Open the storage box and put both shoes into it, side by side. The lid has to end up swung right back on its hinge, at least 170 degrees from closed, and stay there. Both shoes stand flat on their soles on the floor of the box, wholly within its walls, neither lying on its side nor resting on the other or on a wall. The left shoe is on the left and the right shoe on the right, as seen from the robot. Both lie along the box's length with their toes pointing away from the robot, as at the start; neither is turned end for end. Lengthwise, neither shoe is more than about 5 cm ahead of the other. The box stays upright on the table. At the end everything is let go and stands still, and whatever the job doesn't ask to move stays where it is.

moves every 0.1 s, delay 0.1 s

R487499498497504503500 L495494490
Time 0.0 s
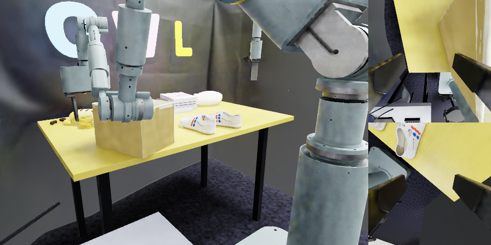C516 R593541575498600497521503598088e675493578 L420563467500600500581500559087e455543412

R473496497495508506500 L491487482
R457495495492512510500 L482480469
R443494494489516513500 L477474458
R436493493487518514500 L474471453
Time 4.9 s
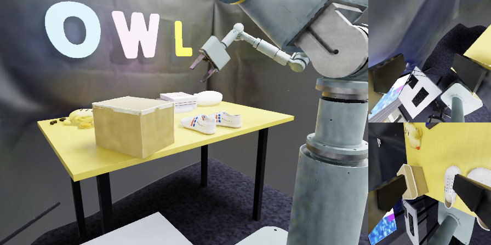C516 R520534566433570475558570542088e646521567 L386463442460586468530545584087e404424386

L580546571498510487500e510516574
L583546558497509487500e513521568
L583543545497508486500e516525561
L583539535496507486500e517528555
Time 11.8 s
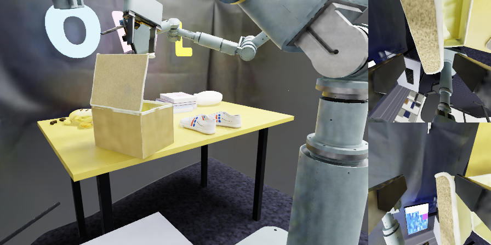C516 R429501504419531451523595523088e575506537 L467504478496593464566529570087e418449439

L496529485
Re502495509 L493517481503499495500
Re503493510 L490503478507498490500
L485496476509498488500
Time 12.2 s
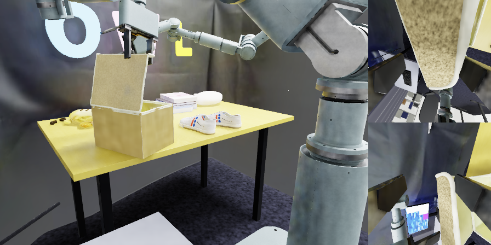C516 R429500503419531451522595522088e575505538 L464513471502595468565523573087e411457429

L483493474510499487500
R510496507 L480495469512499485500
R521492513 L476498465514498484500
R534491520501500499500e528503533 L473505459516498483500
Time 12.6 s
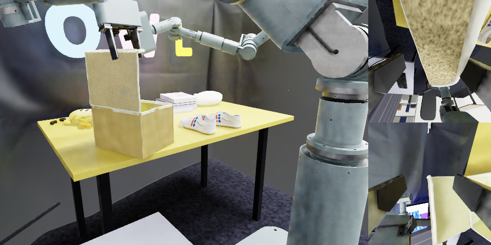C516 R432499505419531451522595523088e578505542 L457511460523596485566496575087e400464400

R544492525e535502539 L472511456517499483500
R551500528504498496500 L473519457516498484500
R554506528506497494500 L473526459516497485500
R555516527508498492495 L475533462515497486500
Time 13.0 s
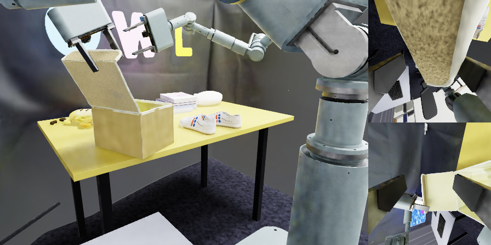C516 R452497516421536450526593527088e592507556 L446517443547588510561460568087e402473354

R557523523509497490495 L479539465514498487500
R556527521510496489495 L482542470514498489500
R555529522510496488500 L485546474513497489500
R554529520510496488495 L490550479514497490500
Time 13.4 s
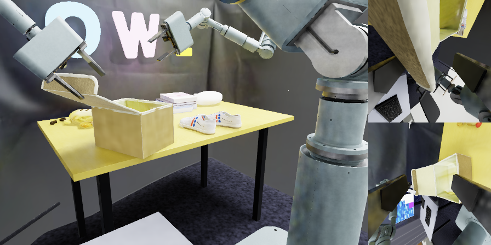C516 R476507525431555453538583541082e607504568 L438533431562572531550433555087e415467325

R555530521510497488500e531493517 L492551485516496491500
R555529520510496488500e531493515 L496550490517495491500
R554529519510496489500 L499550496518494491500
R555529520510496489493 L503547502516493492500
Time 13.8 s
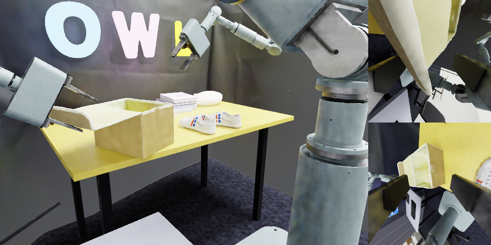C516 R497518533444571458548569554078e618501575 L434551426568554549539416539087e417463322

R556529519510496488493 L506545506515492493500
R556529519510496488495 L507537507512493494500e505547506
R555529519510496488500 L506530508509494495500
R556529520509496488495 L508523508508496495500
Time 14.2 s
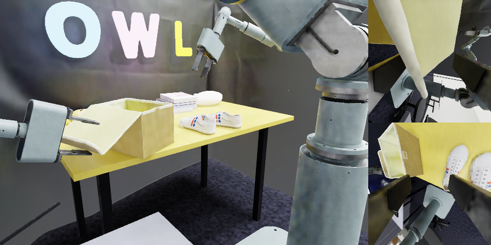C516 R521531541460586468554551567070e631497580 L435569429566534567527406521087e416479326

R556529519509496488500 L507518508506497496500
R556529519510497488495 L505513508505497497500
R556529518510496488500 L505512507505497498500
R555528517509496489495 L500506500503498499500e513519495
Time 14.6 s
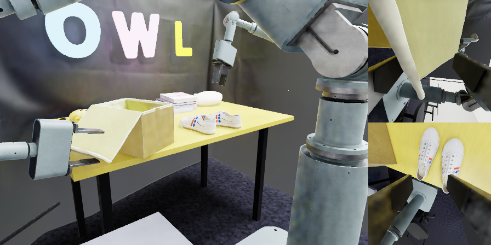C516 R548545552480596482557526578063e645493583 L438577433564522574520403512087e421494327

R553527517509496489500 L494500493e511511492
R545523514507497490500e521498499 L489497487
R537518511506498492500 L487495483499500501500
R526513506504498495500 L488495485496500503500
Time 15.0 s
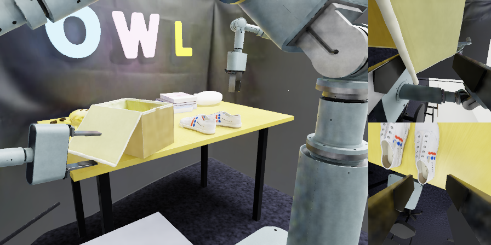C516 R567554559494600494555508583060e654491583 L437578430563519575518402510087e425498326

R518509503502499496500 L490495488494500504500e504487487
R510505501 L495497494496500502500e506497490
R503502498 L499499498
R502501497
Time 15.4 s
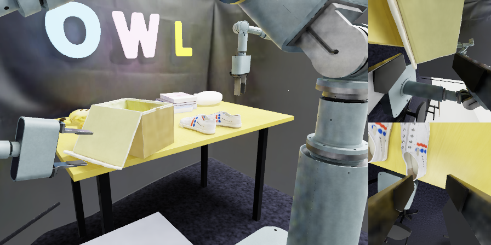C516 R574558562500600500554500584060e657491583 L432575425562527574523404516087e425493321

R502501498
R502501498
R502501498
hold
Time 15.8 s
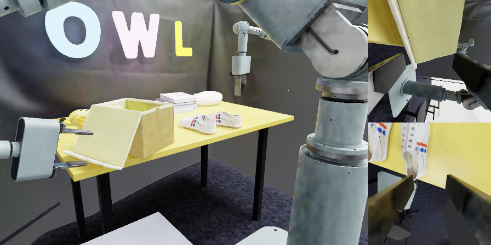C516 R574558561500600500554500584060e657491583 L432576425562527574523404516087e425493321

hold
hold
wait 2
L505493509499502501500
L509485518498504502500
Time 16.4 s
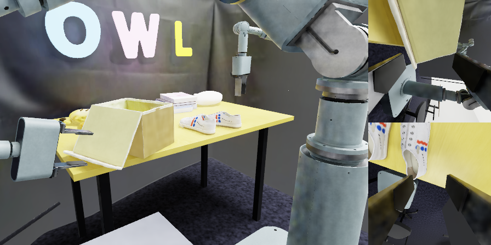C516 R575558561501600499554501584060e657491583 L432576425562527574523404516087e425493321

L515473530497507502500
L518464540495509503500e492498509
L524458547495511505500e489502515
L526455552495511506500
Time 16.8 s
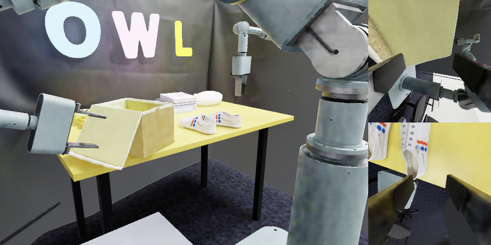C516 R575558561501600499554501584059e657491583 L440564439569535564528406521087e421491325

L529456554494510506500
L532456554495509506500
L535460554495508508500
L539462555494507509500
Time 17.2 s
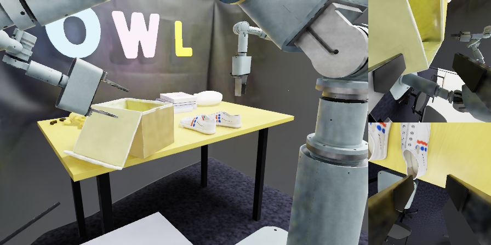C516 R575558561501600499554501584059e657491583 L451548459573545551537411526087e415493336

L542471555493506510500
L546479557492506511500
L549491555491505512500
L552499555491503513500
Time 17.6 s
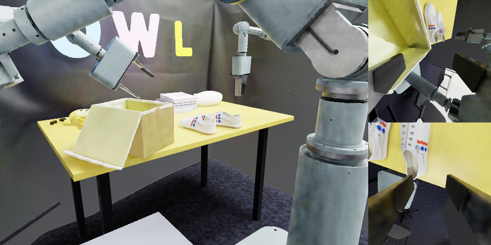C516 R575558561501600499554501584059e657491583 L471537485568564536553423535087e406497372

L553508552490502513500
L555515550490503514500
L554522546490502515500
L555526544490501516500
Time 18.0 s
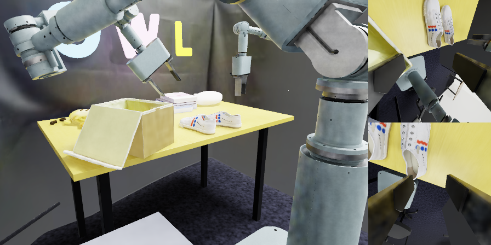C516 R575558561501600499554501584059e657491583 L494543507554581523568443545087e411493414

L554528541491500517491
L553528538493499517491
L550527534495499516485
L546527530495499516487
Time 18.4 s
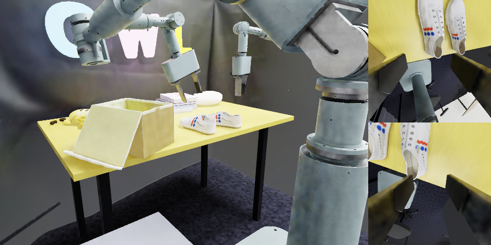C516 R575558561501600499554501584059e657491583 L513554523534593513578465552080e430487447

L540521523496499513488
L532517518498499510490
L523512512498500507493
L514508509498500505495e529492513
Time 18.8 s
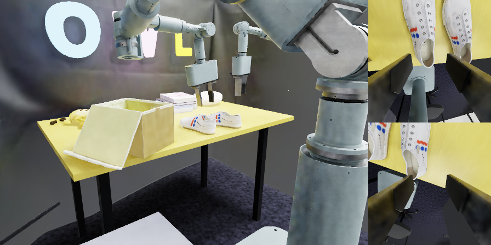C516 R575558561501600499554501584059e657491583 L530564534513599507581485556059e458483466

L508504504
L502501501
L500500501
hold
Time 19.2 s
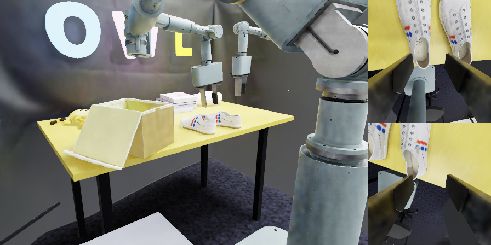C516 R575558561501600499554501584059e657491583 L533566535510599506582489556057e465481469

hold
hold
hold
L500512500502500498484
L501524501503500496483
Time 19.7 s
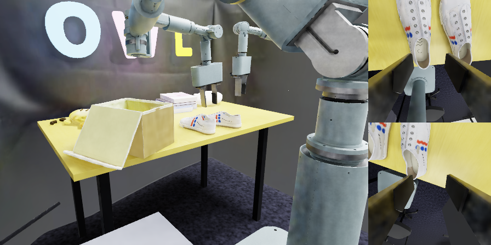C516 R575558561501600499554501584059e657491583 L533566535510599506582489556057e465481469

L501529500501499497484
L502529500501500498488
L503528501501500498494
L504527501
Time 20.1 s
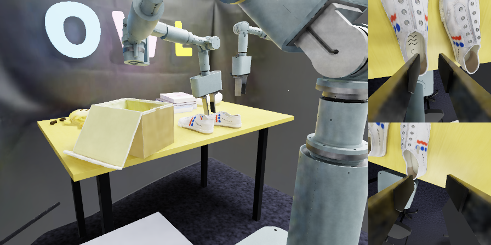C516 R575558561501600499554501584059e657491583 L534576537514598510581483556032e463488467

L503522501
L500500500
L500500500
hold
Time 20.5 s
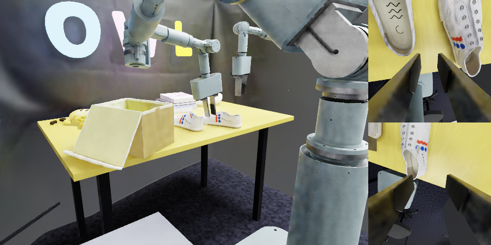C516 R575558561501600499554501584059e657491583 L535579537515598510581482556029e464490466

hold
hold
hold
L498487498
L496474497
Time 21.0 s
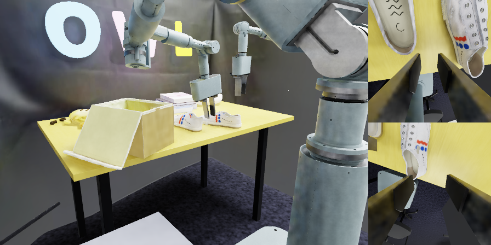C516 R575558561501600499554501584059e657491583 L534580537515598510581482556029e464490466

L488468504501499500507
L478467510501499500507
L472481516500500500516
L468494522500500500514
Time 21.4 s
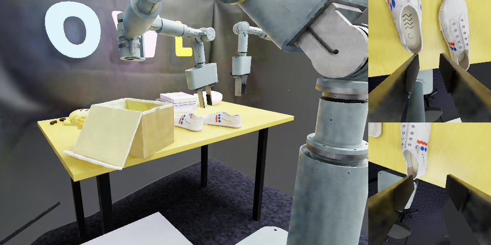C516 R575558561501600499554501584059e657491583 L530567538515598510581482556036e459484466

L476499517500500500509
L485500511500500500506
L492500506
L498500501
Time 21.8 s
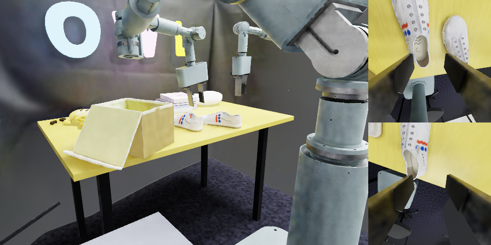C516 R575558561501600499554501584059e657491583 L519566545515598510581482556055e458482466

hold
hold
hold
hold
L501511502500499500485
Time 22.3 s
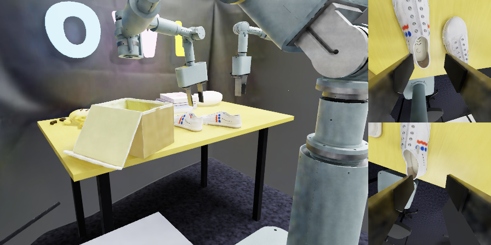C516 R575558561501600499554501584059e657491583 L518566546515598510581482556055e458482466

L502523504500498500485
L502528504500498500485
L504529503500499500488
L504528502499500500493
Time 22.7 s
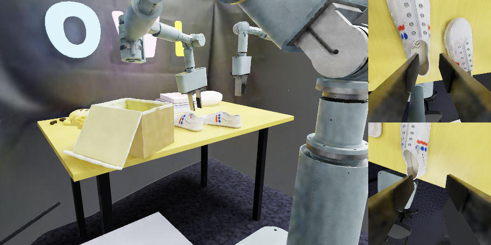C516 R575558561501600499554501584059e657491583 L519574548515598511579482558033e461486466

L504526502
L503521502
L503516501
L502508500
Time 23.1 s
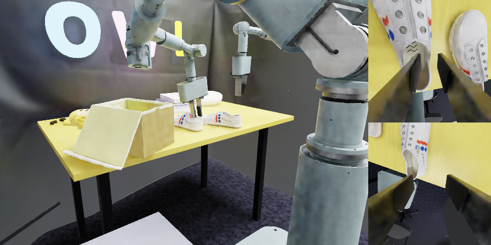C516 R575558561501600499554501584059e657491583 L520584549515598510579482558029e466491466

L501502499
hold
hold
R493503494 L500500500500500500471
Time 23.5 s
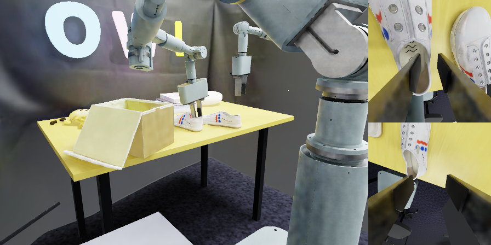C516 R575558561501600499554501584059e657491583 L520586549515598510579482558029e467492466

R486506487 L500500500500500500471
R478509481500499501500 L500489500500500500488
R473511478 L500477500
R475511478 L494464494499498499500
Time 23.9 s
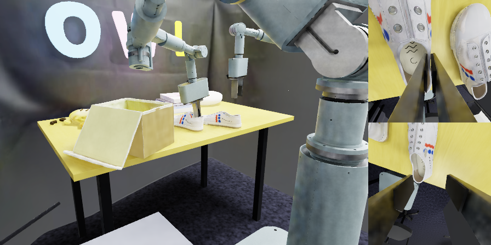C516 R568561556500600499554500584059e650494582 L521584548515598509580482558005e465490466

R478509481499498500500 L488454488498498499500
R484506486 L483450483496498500496
R489504490 L481447481495497500496
R495502495 L481447480496496499496
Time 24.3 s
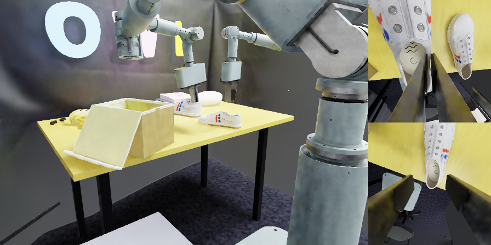C516 R560564549500600499552501585059e640498580 L516564542515599504578485561005e456481466

L481448479496497499496e473468493
L477451475495497499496e472469490
L473454471495496500496
L469463467494496499496
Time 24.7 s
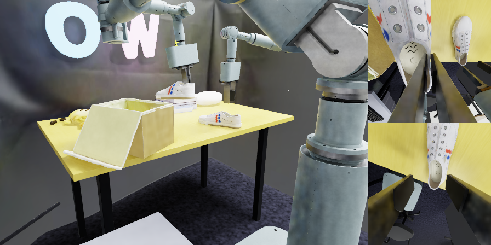C516 R559565548500600498552501586059e639499580 L507543531516599497574489567005e444470462

L466470464494496499496
L463479459494495499496
L462485457495495499496
L461492456495496499496
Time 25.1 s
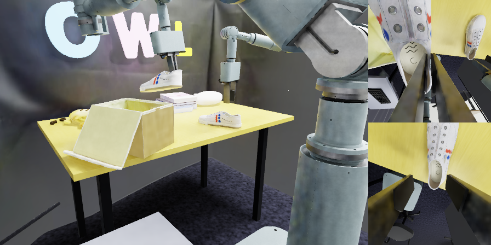C516 R559565548500600498552501586059e639499580 L492531514518598489569495572005e429465452

L461496456494496499496
L463498457494496500496
L465499459495496500496
L471499467496497499496
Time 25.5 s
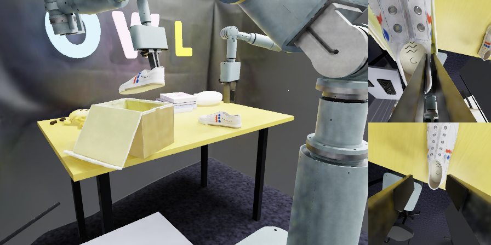C516 R559565548500600498552501586059e639499580 L476529495519597482565501576005e416466437

L476499473497498499496
L483499481498498500496
Re499495502 L489499488498498500496
Re499495502 L495500494
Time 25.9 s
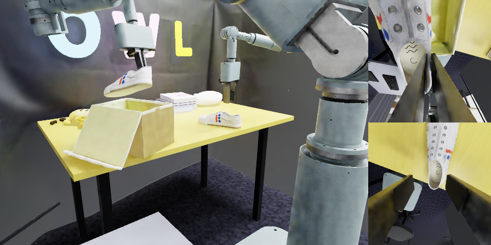C516 R559565548500600498552501586059e639499580 L467528485520596479562504578005e409467427

hold
hold
hold
hold
R499513500501501500482 L499511500
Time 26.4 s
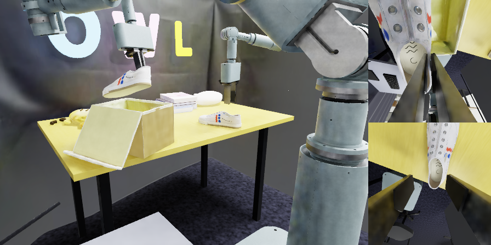C516 R560565547500600498552501586059e639498580 L466528484521595478562505578005e409467426

R497525500501501500482 L498522500
R498529499500501499484 L497533499500501500496
R498529498500501499488 L497540499501501501496
R500528498500500499493 L497542498501500502496
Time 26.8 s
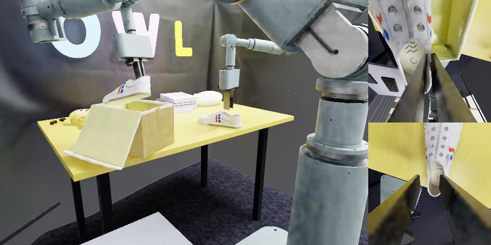C516 R558575548500600500554500584034e639502578 L465539484520596479562504578005e409472425

R500527499 L497541497501500502496
R500522500 L499536496502500504496
R501517499 L500533495503500506496
R501509500 L500532494505500508496
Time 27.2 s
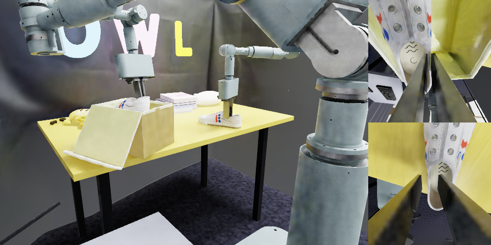C516 R558585548501600500554500584029e639506576 L464556483515597482562505578005e409480422

R501502500 L501531493506500509496
L501530494505501509496
L501529494504501508496
L502527495503500506496
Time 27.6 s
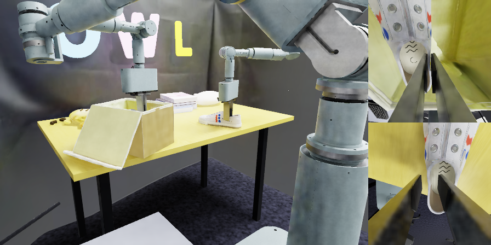C516 R558587548501600500554500584029e640507576 L464568482502600491562506579005e410485420

L501524497502500504496
L501521498502500503496
L501518499
L501516500
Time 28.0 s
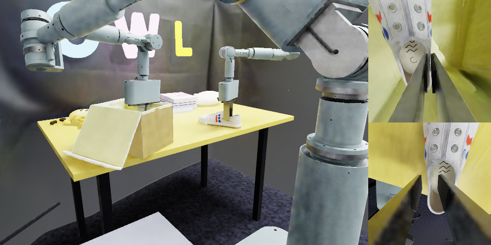C516 R558587548501600500554500584029e640507576 L464577481496600495561507579005e411490419

L500514500500500501496
L501512500
L501511501e504511499
L501506500e503508498
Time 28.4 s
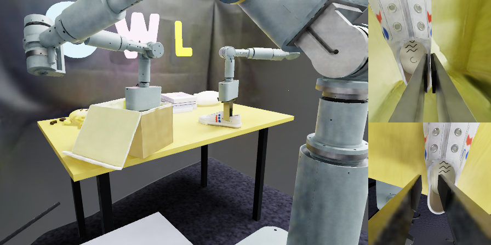C516 R558587548501600500554500584029e640507576 L464584481495600495561507579005e412493419

L501502499
hold
hold
hold
R500500500500500500471 L500500500500500500519
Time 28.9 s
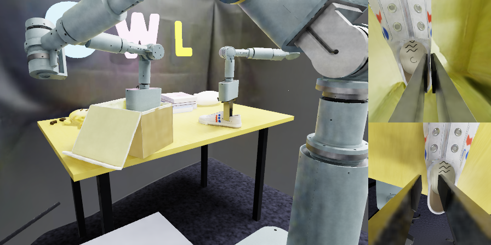C516 R558587548501600500554500584029e640507576 L464585481495600495561507579005e413495419

R500500500500500501471 L500500500500500500519
R500501500500501500489 L500500500500500500509
hold
hold
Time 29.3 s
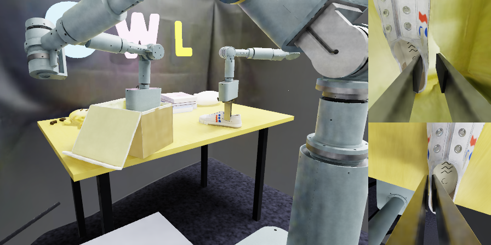C516 R558587547501600499553500585005e639507576 L464585481495600495561507579023e413495419

hold
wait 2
R499488500 L500490500
R499477500 L500480500
R486474492 L500473500
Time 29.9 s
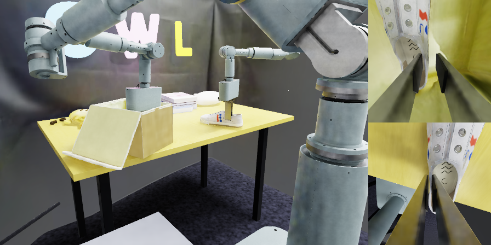C516 R559584547502600499554500584005e638506576 L465583480495600494561507579023e413494419

R472474484 L500470500
R458484474499499502497 L500461502
R451495469 L500453502
R449499467499500501497 L499446503502499501506
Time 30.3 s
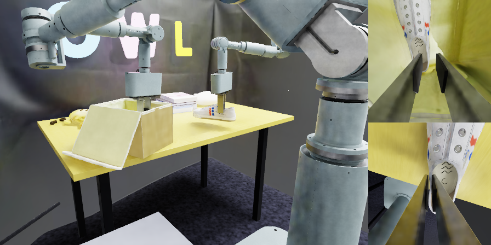C516 R546576540501600499554500584005e625505574 L465568480495600494561508579023e411487421

R450499468 L497443505503498501506
R456501471 L495446509506497502523e497481503
R463503475500501500497 L494450512508496504521e498483503
R478513485e481510481 L495460511507497503520
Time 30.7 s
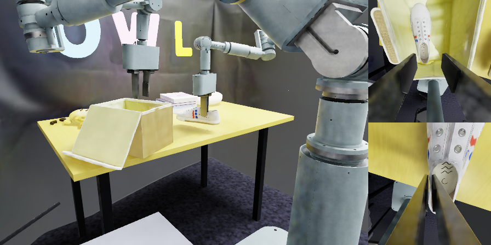C516 R526577528500600499555501583005e605507565 L463544483492600500558505582047e408477422

R492522494e497514488 L495467509505497503514
R499520497 L496477506504497502509
R500514498 L498484504503499501505
R500510499 L499492502
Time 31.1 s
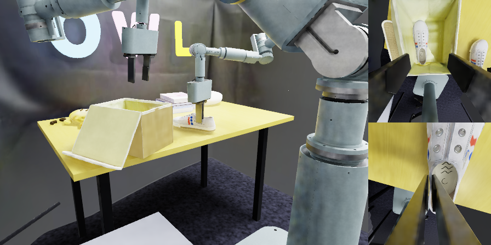C516 R522584525501600499556501583005e601511560 L461532486489599507554500584068e408471423

R500509500 Le502508501
R500505500 Le502509501
hold
hold
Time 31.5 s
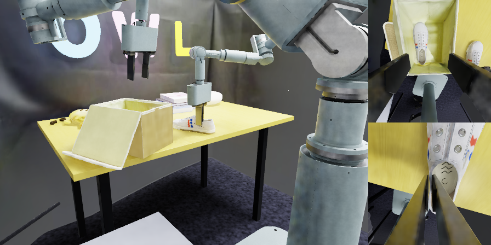C516 R522587525500600499556501583005e602512559 L461530487488599508554500584069e408472424

hold
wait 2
R500500500500499500525
R500500500500499500525
R500500500500500500511
